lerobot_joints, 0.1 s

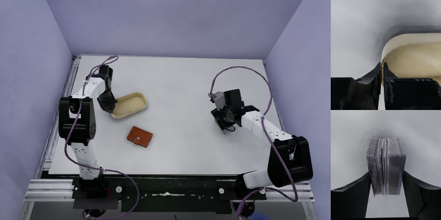R joints 12 83 49 -29 4 -21, 307 -260 61, 47 4 -88, 49 -84 23, 48. L joints -1 112 81 -50 -8 -30, 367 300 41, 17 13 -98, 49 -87 -3, 3. Camera -165 54 957, 51 -3 -86, 1 -100 4
{"right_j1.pos": 12.3, "right_j2.pos": 83.1, "right_j3.pos": 49.4, "right_j4.pos": -28.6, "right_j5.pos": 4.2, "right_j6.pos": -21.0, "right_grip.pos": 56, "left_j1.pos": -1.4, "left_j2.pos": 111.8, "left_j3.pos": 80.9, "left_j4.pos": -50.2, "left_j5.pos": -7.5, "left_j6.pos": -30.4, "left_grip.pos": 3}

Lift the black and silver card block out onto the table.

{"right_j1.pos": 12.3, "right_j2.pos": 82.3, "right_j3.pos": 47.9, "right_j4.pos": -29.3, "right_j5.pos": 3.0, "right_j6.pos": -20.4, "right_grip.pos": 100, "left_j1.pos": 6.9, "left_j2.pos": 111.0, "left_j3.pos": 81.9, "left_j4.pos": -44.7, "left_j5.pos": -0.5, "left_j6.pos": -14.3, "left_grip.pos": 0}
